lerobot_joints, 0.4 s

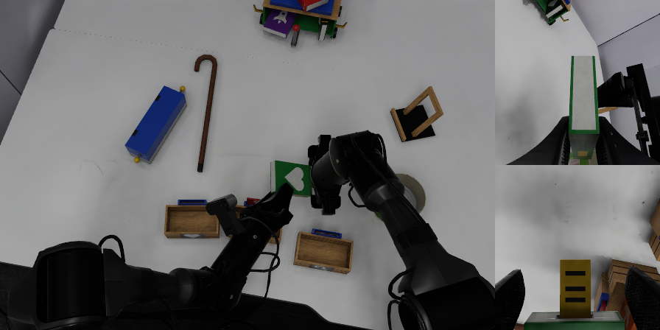R joints 27 108 -81 4 58 103, 354 -114 125, 12 14 -98, -97 -19 -15, 69. L joints -69 112 -50 -57 -59 -31, 309 -49 161, 91 -36 -20, -2 -53 85, 18. Camera 30 -37 944, 38 7 -92, 19 -98 0
{"right_j1.pos": 26.7, "right_j2.pos": 107.6, "right_j3.pos": -81.0, "right_j4.pos": 4.3, "right_j5.pos": 58.0, "right_j6.pos": 103.0, "right_grip.pos": 69, "left_j1.pos": -68.9, "left_j2.pos": 112.1, "left_j3.pos": -50.2, "left_j4.pos": -56.9, "left_j5.pos": -59.3, "left_j6.pos": -31.4, "left_grip.pos": 18}

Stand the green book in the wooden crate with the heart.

{"right_j1.pos": 26.7, "right_j2.pos": 107.6, "right_j3.pos": -80.9, "right_j4.pos": 4.7, "right_j5.pos": 57.8, "right_j6.pos": 102.5, "right_grip.pos": 28, "left_j1.pos": -68.9, "left_j2.pos": 112.1, "left_j3.pos": -50.1, "left_j4.pos": -56.9, "left_j5.pos": -59.3, "left_j6.pos": -31.4, "left_grip.pos": 0}
